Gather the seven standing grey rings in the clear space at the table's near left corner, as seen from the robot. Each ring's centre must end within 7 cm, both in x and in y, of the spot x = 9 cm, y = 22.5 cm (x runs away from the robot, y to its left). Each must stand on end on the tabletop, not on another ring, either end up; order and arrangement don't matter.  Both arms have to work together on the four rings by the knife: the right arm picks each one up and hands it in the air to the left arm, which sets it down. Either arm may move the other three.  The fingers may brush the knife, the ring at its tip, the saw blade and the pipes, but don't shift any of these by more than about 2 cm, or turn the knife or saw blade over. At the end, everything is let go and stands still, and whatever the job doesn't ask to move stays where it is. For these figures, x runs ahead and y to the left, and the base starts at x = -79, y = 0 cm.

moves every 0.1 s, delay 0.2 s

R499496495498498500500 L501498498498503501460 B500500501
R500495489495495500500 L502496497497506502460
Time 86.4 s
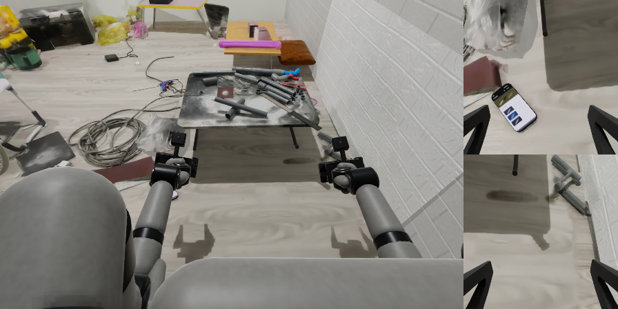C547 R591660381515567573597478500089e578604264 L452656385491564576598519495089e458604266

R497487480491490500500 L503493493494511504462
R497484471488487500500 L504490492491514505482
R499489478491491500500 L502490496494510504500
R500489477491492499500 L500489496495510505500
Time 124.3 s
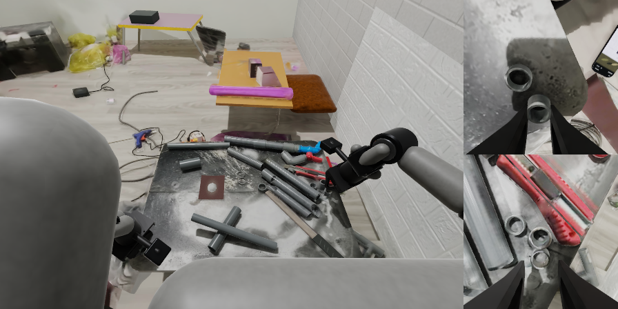C547 R572645348486595528590500543030e608579265 L440653305501600500451501413020e411533257

R499513500 L500480499
R499512500 L501469500
R499509501 L499462500500500499500
R500506502 L500466498
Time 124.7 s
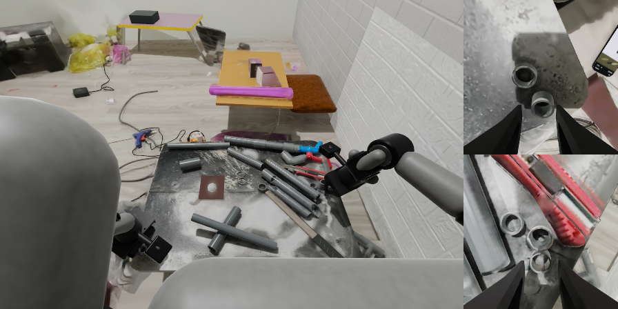C547 R572649348487595528590500543030e607580265 L441651306501600501451501413031e411532257

R500504502e496507497 L506468501500499494500
R499502502e496507497 L516469503501498488500
L513477504502499490500
R499500500500500500495 L517483511503499488500
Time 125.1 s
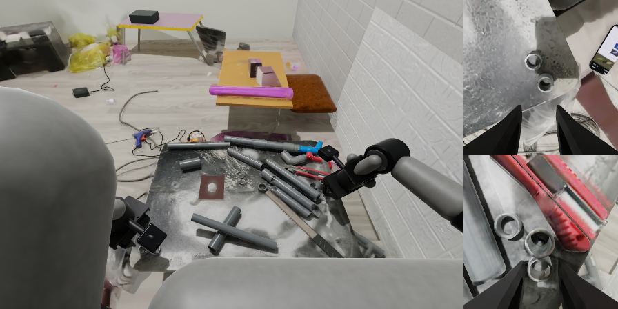C547 R572652348486595528590500543030e606581265 L442638306505600501451503413031e411522252

R500499500500500500495 L528486511503498483500
R500498500500499500490 L533487514504497480500
R500498500500499500490 L532489514503497480500
R500498501500500500490 L534490514503498480500
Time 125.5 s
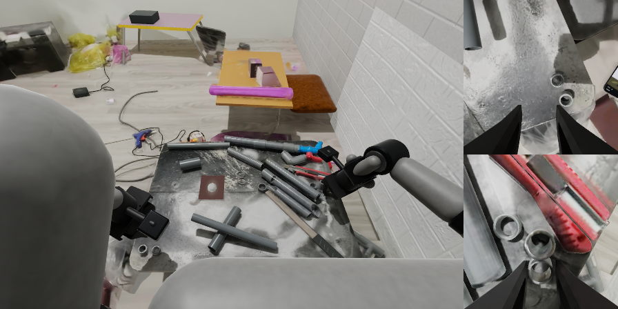C547 R572653348486595528591501542024e606582264 L452629309527596504455516412031e412519250

R500498501501500500490e498504498 L535491512503499479500
R500491501501500500495 L535492511503498479500
R500486499500500500495 L535491512503498479500
R497475500500499501495 L536491512502498479505
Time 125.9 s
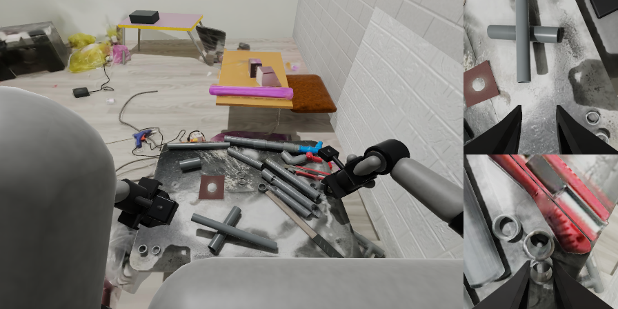C547 R573653348486595528591501542019e606583264 L465625315552585510464532412031e411523253

R499467501500499501505 L535491512502498479505
R495468500500499506500 L535491512503498479500
R490472498500498512500 L535490512503498479500
R483479495499497517500 L535490512502498479500
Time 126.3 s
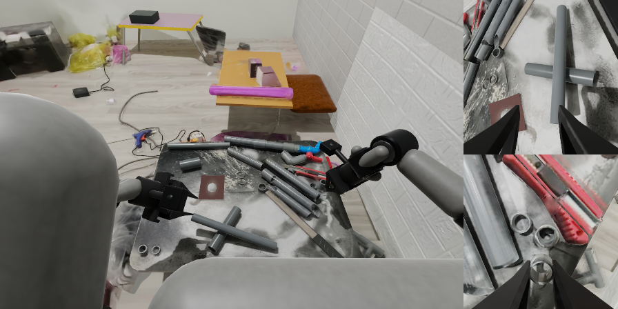C547 R571646347484595527590504543019e606582264 L477622319571569513475542413035e411529257

R479485492499496519500 L535489512502498478500
R477487492499496519500e511488492 L535490512503498478500
R479485493499496519500e510489493 L535490512503498478500
R480484495499496519500 L535489512502498479500
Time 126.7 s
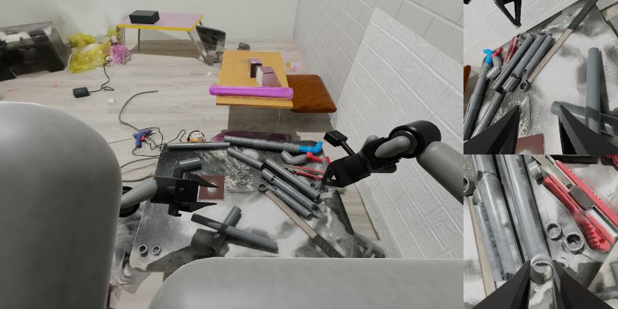C547 R564636346459588525585526546019e610579261 L492618324589542518493552415035e412542263

R480485494499497519500 L535489512502497479500
R478486493499497520500 L535489512502497480500
R479487493499497520500 L534491510502498481500
R478486494499496520500 L530493508502499487500
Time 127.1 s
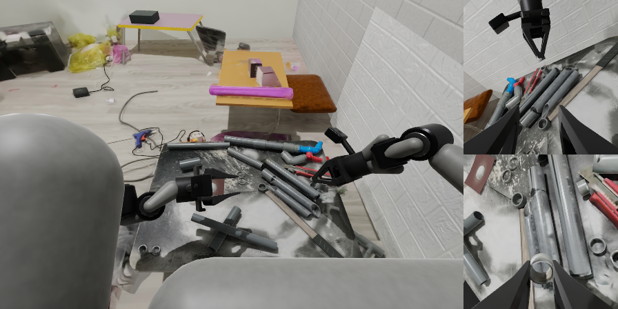C547 R555630344435573521572549550019e612577259 L505614329596516522510554417035e415557268

R480486495499497519500 L526496507501500493500
R480485495499497520500 L520497506
R479485495499497521500 L515500507
R479485496499497520500 L510500504
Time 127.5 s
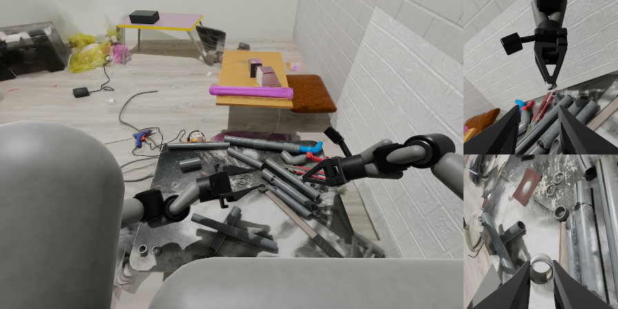C547 R546625341417553516552567553019e612578257 L516611332597500523520553418035e420568271

R478484495499497520500 L506500502
R477484494498497521500 L502500501
R477485495498497521500
R479485496499498520500
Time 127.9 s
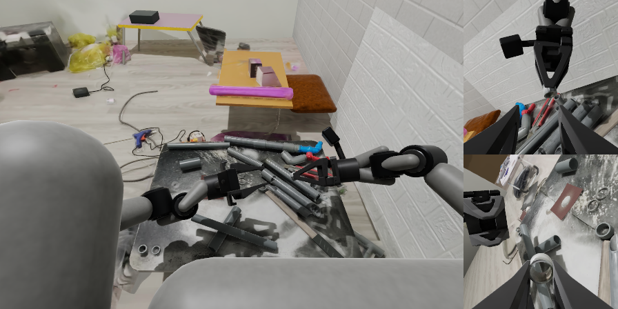C547 R538620338404528510529579554019e610582256 L520611333597499523520553418035e422570272

R482486497500498517500
R486489497499498513500
R489491498500499511500
R492491500500499509500
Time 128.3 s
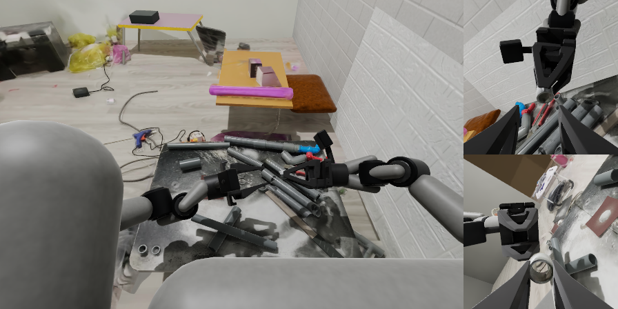C547 R530615336400505507508585553020e606587256 L520612333597500523520553418035e422570272

R493493500500499508500
R493493500500499507500
R494492500500500506500
R496495500500500504500
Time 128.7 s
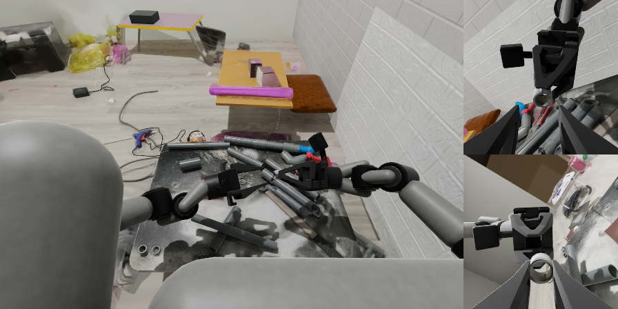C547 R526613335400491504495586552020e604590256 L520612333597500524520553418035e422570272

R496494501501500504500
R495495500500500505500
R497496500500500504500
R499498501
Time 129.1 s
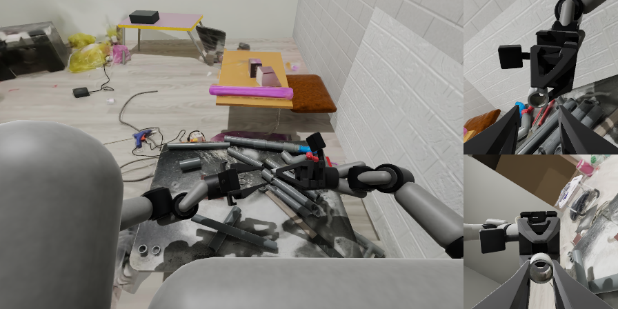C547 R525611335401487503490585552020e602591256 L520612333597500524520553418035e422570272

R500498502
R500497502
R500497501
R500497501
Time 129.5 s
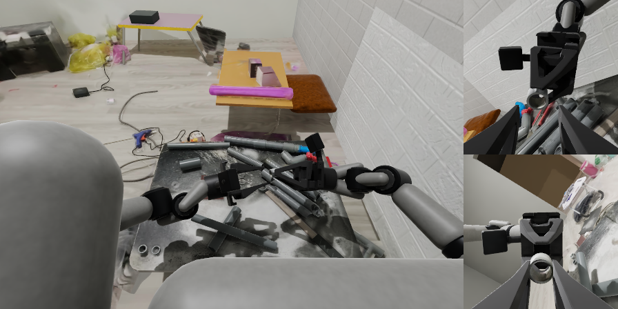C547 R524611335401484503487585551020e602592256 L520612333597500524520553418035e422570272

R500497502
R500497501
R500497501
R500497501
R501497501
R500497501
R500498501
R500498501
R501498501
R501498501
hold
R500498501
R500498501
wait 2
L503500501
L506500502
L510499503
L512498503
L510498502
L507498502
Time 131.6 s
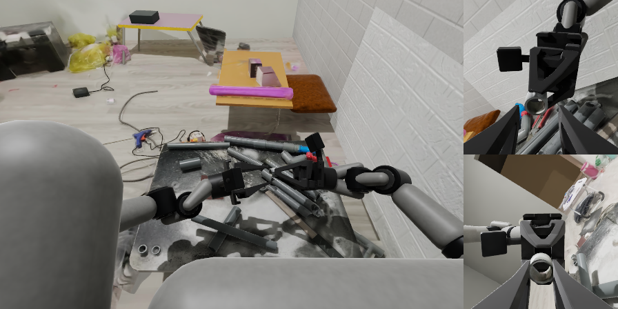C547 R524611335401483503487585551020e602592256 L522612334597500524520553418035e423571272

L503499501500500500495
L501499500500500500495
L500500500500500500490
L500500500500500501490
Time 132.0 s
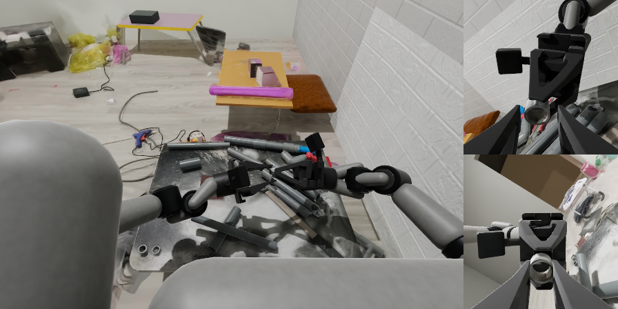C547 R524611335402483503487585551020e602592256 L525611335597500524521553417032e424572273

L500500500500500500490
L499500500500500500490
L500500499500500500490
L500500499500500500495
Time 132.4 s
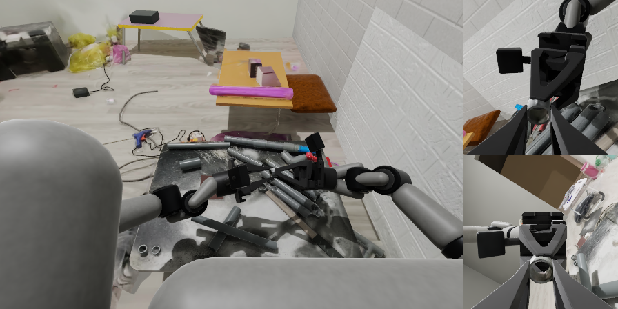C547 R524611335402483503487585551020e602592256 L525611335597500524521553418020e424572273

L500500499500500500495
R500500500500500500514 L499500499500500500495
R501500500500500500510 L499501499500500500505
R503500501500500500506 L497501498
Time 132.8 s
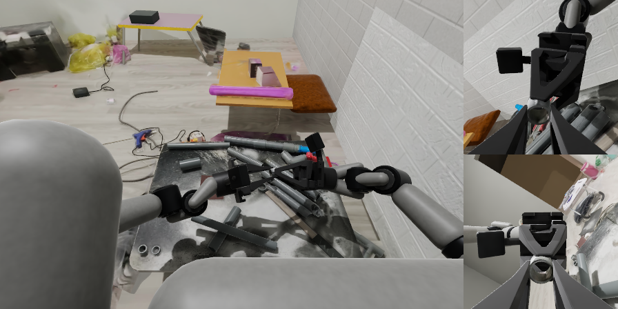C547 R524611335402483503487585551021e602592256 L525611335597500524521553418019e424572273

R505500501 L495500497
R510500502501500499500 L490500496
R514502504 L486499495500500501500
R518506506503499492500 L479502495499501508500
